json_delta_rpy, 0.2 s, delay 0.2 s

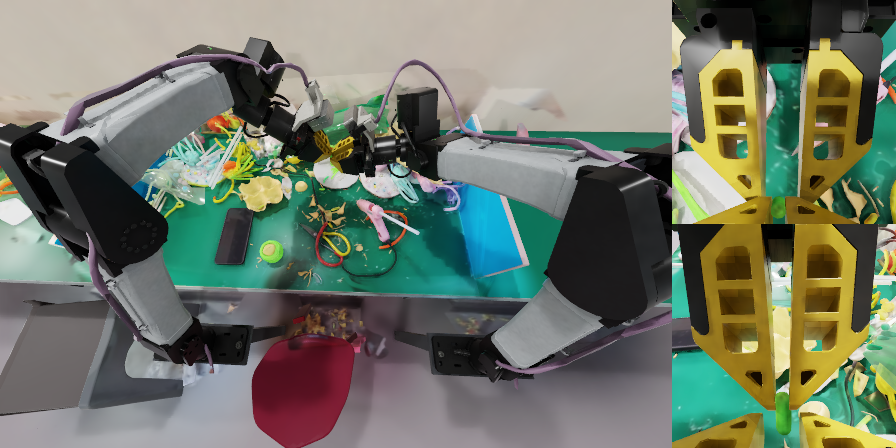R 394 17 176, 6 96 -27, 100 -7 -2, 14. L 397 39 189, -6 -79 -61, -100 6 2, 5. Camera 57 -3 550, 42 3 -91, 4 -100 -2

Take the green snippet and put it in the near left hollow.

{"right": {"position": {"x": -1.0, "y": -13.0, "z": 3.8}, "grip": 0.31}, "left": {"position": {"x": -0.2, "y": 12.1, "z": 7.0}, "grip": 0.01}}
